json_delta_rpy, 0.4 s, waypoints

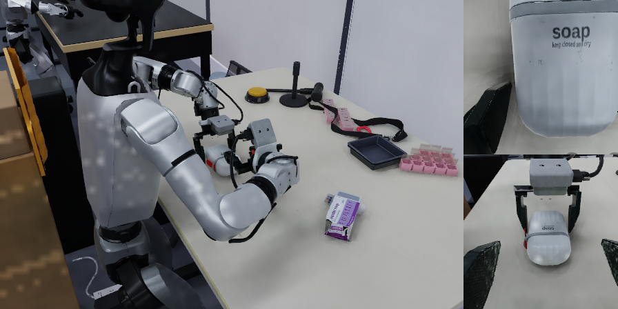R 242 -39 105, 1 97 -22, 100 -1 -2, 80. L 248 92 13, -3 -41 -91, -100 3 2, 80. Camera -193 -736 612, 43 73 -53, 86 -50 0

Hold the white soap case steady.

{"right": {"position": {"x": 0.1, "y": 0.2, "z": 0.1}, "grip": 1.00}, "left": {"position": {"x": 1.3, "y": -4.5, "z": 3.9}, "rotation": {"roll": -11.3, "pitch": -0.3, "yaw": 0.4}, "grip": 1.00}}
